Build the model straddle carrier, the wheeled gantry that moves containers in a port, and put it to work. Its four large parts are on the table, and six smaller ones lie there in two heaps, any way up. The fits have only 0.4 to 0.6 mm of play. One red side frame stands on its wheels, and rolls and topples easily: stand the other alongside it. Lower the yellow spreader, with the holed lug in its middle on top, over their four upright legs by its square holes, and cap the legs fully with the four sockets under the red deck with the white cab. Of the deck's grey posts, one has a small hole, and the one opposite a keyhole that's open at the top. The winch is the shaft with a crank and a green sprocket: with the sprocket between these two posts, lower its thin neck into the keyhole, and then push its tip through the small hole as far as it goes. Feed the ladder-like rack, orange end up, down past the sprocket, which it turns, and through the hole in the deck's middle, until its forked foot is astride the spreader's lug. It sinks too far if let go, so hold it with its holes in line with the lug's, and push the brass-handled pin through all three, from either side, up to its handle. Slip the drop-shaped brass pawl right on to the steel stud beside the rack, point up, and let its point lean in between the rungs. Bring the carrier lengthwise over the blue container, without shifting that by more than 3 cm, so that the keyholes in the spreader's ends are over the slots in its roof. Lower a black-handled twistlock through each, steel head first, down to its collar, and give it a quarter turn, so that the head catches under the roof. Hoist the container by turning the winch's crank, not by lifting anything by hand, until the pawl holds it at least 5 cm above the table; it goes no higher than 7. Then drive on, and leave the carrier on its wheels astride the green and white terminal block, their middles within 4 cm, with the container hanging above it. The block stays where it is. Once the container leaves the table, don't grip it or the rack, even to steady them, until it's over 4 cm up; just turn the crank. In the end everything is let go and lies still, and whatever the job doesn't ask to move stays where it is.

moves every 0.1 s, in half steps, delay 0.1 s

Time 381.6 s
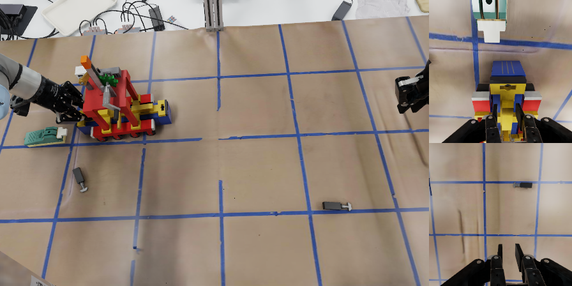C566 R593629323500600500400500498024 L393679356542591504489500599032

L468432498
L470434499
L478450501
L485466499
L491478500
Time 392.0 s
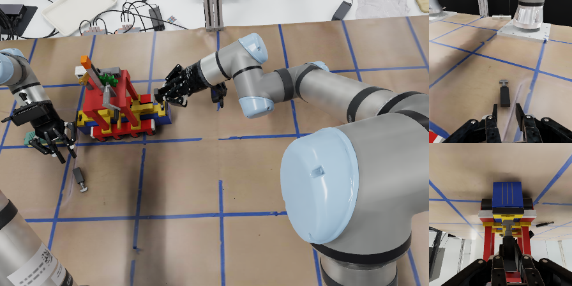C566 R448669363413549493509501400020 L380688322536560429411500455032

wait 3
R503510499
R503518499497498501490
R502524501
R502528501
R502528501
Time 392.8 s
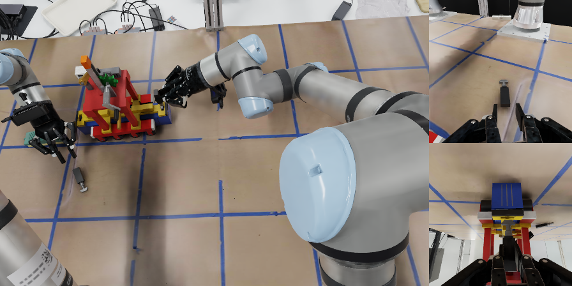C566 R448670363413549492509500400020 L380688322536560429411500455032

R502528501
R502526501
R502524501
R502524501
R502520501
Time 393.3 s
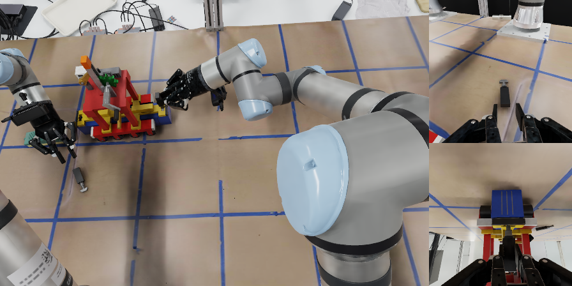C566 R448674363413548491510499400020 L380688322536560429411500455032

R502518501
R502518501
R502516501
R502516501
R502512501
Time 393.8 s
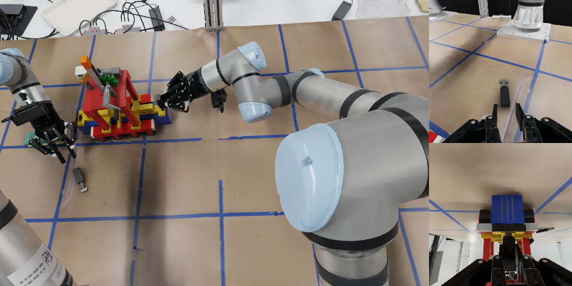C566 R448677363413548491510499400020 L380688322536560429411500455032

R502510501
R502506501
hold
hold
hold
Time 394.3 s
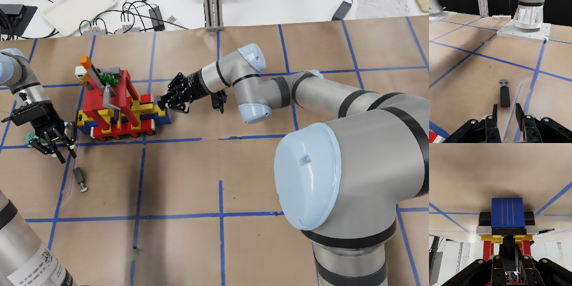C566 R448678363413548491510500400020 L380688322536560429411500455032

hold
R500500500502512501490
R500500500502524501490
R500500500502542501490
R500500500500554500490
R500498500500564500490
R500498500499570502490
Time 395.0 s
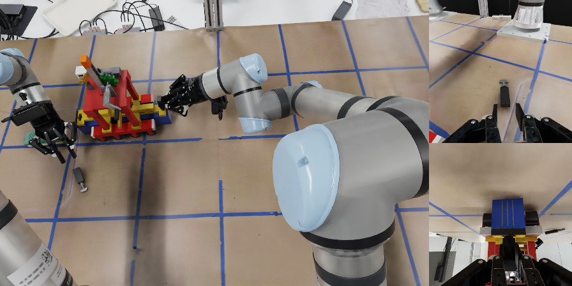C566 R448678363413548507492500400020 L380688322536560429411500455032

R500498500499574502490
R501498498499574502490
R503498499499576502490
R503498499499576502490
R503498499500576500490
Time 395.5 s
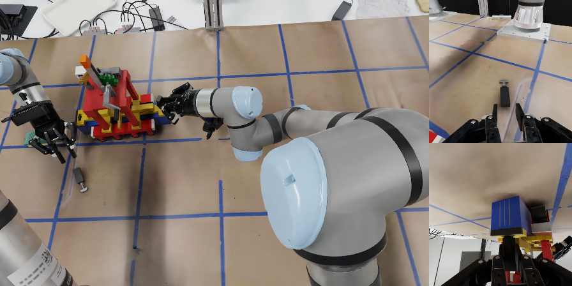C566 R448678363422548539455501410020 L380688322536560429411500455032

R503498499500574500490
R503498499500574500490
R504498497500574500490
R504498497500574500490
R504498497502574501490
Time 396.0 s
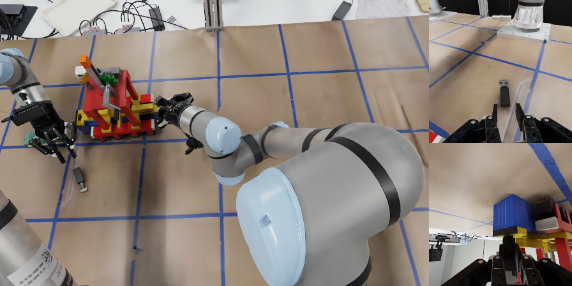C566 R448678364443549566425501434020 L380688322536560429411500455032

R502498496502574501490
R501498498502574501490
R501498498502574501490
R502498496500574500490
R502498496500566500490
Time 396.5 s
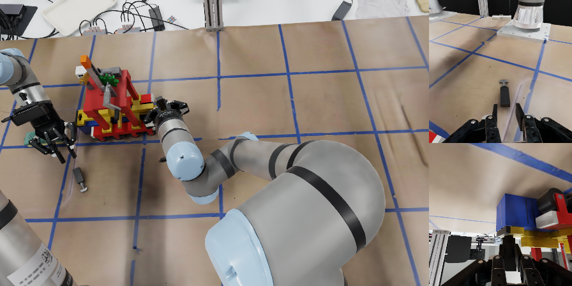C566 R449678364472548583406501467020 L380688322536560429411500455032

R502498496500556500490
R500498496500540500490
R499498497500524500490
R499500497500514500490
R499500497500506500490
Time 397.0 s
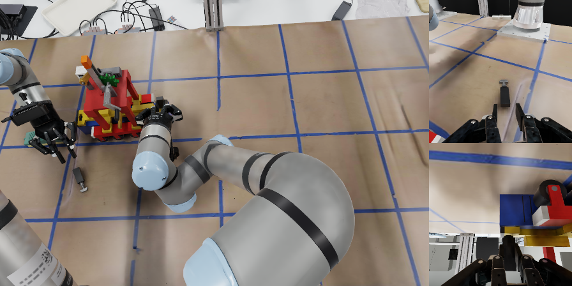C566 R449678364492548587400501490020 L380688322536560429411500455032

hold
hold
hold
hold
hold
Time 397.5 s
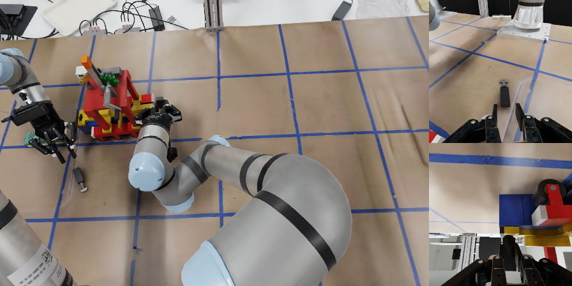C566 R449678363493548587400501492020 L380688322536560429411500455032

hold
R498500499500500500514
R498500499500500500512
R498500499500500500512
R500500500500500500512
R501494489500500500512
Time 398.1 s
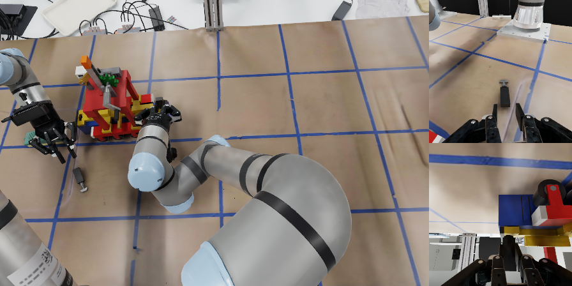C566 R449678363493548587400501491033 L380688322536560429411500455032

R503484479
R504476462
R507462448
R506460445
R507462448
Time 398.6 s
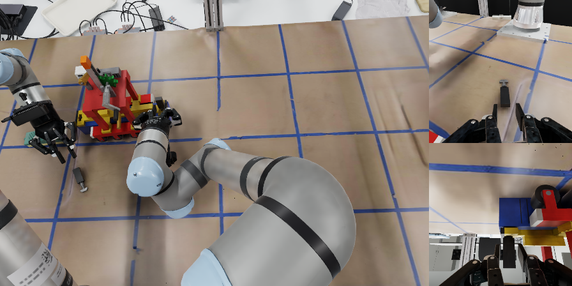C566 R449676358493549587400501491032 L380688322536560429411500455032

R504470462
R504478478
R503484488
R503488495
R501490498
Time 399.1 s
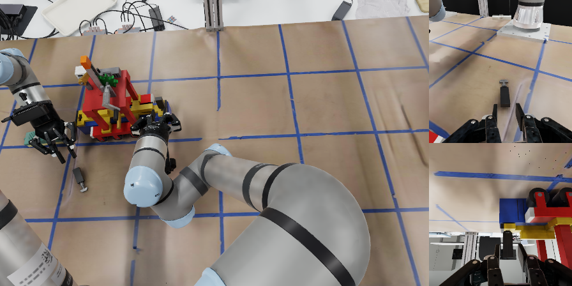C566 R449674354493549587400501491032 L380688322536560429411500455032

R502490501
R502494501
R502496501
hold
hold
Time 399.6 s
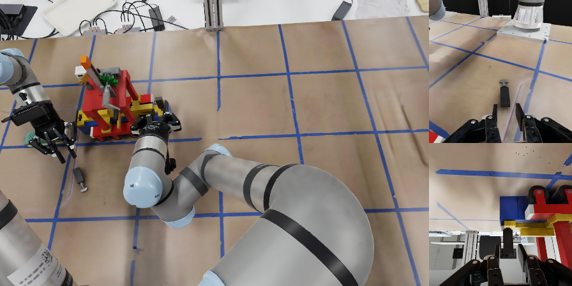C566 R450672353493548587400501491032 L380688322536560429411500455032

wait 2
L506510487
L515522474
L520532463
L522534457
L521534459
L521530461
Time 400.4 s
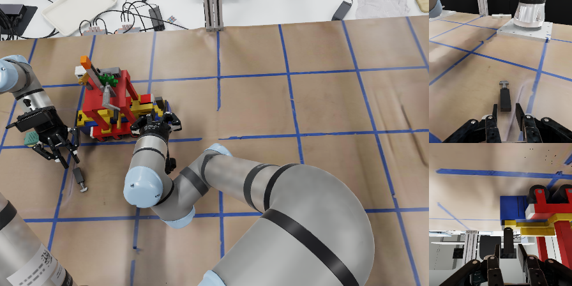C566 R450672354493548587400501491032 L382692317536560429411500455032

L519528465
L517526468
L513518477
L509512485
L504506491
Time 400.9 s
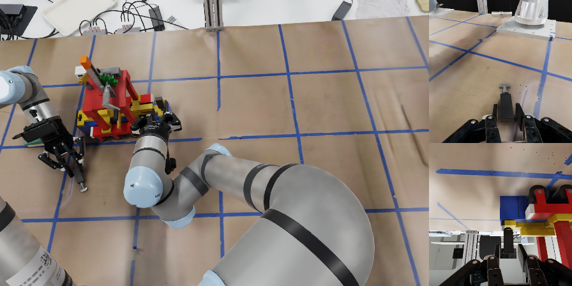C566 R450672354493548587400501491032 L384696313536560429411500455032

L503502495
L501500498500500500467
L501498498500500500467
L500498500500500500467
hold
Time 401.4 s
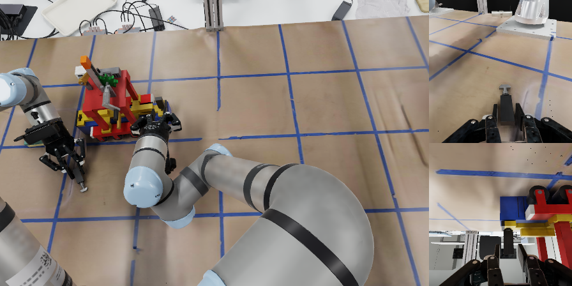C566 R450673354493548587400501491032 L384696312536560429411500455025

L500500500500500500475
L500500500500500500480
L500500500500500500480
L500500500500500500480
L500486500
L501470503503502499490
L500456509521510492490
L499446515538518485490
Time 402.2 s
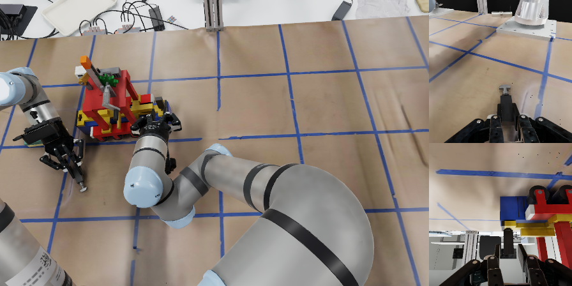C566 R450673354493548587400501491032 L384694312536561429411501455020

L499436530561532478490
L500430542577544472490
L498426556587556470490
L498426565591566470490
L497426576590574469490
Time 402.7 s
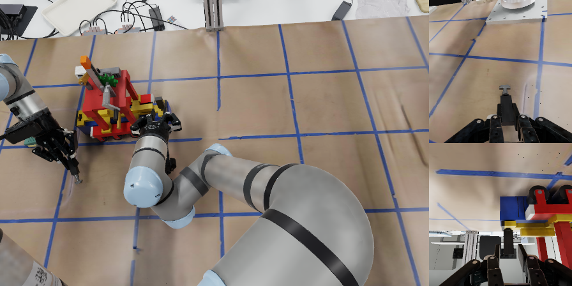C566 R450673354493548587400501491032 L384684318533578447406525479020

L498426583587580470490
L498428590583588470490
L498430594578592470490
L498434598574596471490
L500438599570598469490
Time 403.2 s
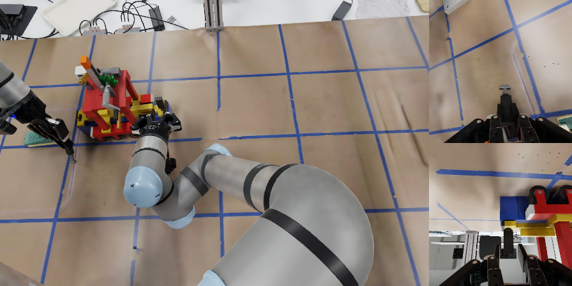C566 R450673354493548587400501491032 L384674331529591472414538534020

L499444601568600468490
L499448601566600467490
L499458597569598466490
L498466594571596467490
L498480583572588470490
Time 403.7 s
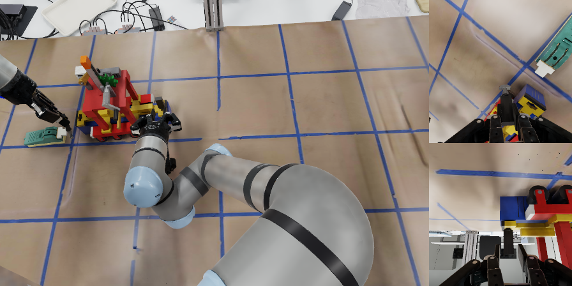C566 R450673354493548587400501491032 L384666345535593489451529582020

L499490572571580472490
L498504556559564477490
L498516541548548483490
L499518526531530490490
L499516515519518493490
